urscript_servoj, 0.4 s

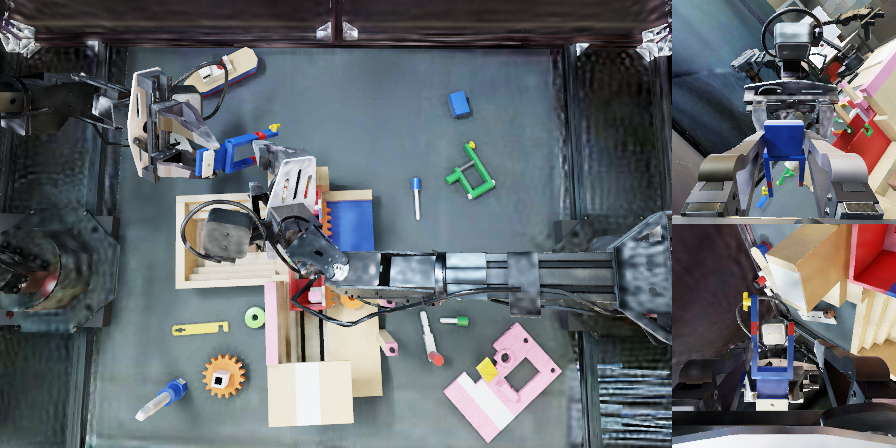R joints 0 25 -1 -73 44 46, 136 106 174, 66 57 -48, -69 23 -69, 60. L joints 66 14 49 -93 96 15, 143 164 206, -43 -89 13, -69 23 -69, 33. Camera 0 1 699, 12 0 -99, 1 -100 0
servoj([-0.0035, 0.4359, -0.0225, -1.2821, 0.7694, 0.7960]) # right
rq_move(4) # right
servoj([1.1461, 0.2357, 0.8486, -1.6234, 1.6767, 0.2667]) # left
rq_move(119) # left

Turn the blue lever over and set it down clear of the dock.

servoj([-0.0001, 0.4126, -0.0291, -1.2936, 0.7754, 0.8130]) # right
rq_move(0) # right
rq_move(255) # left
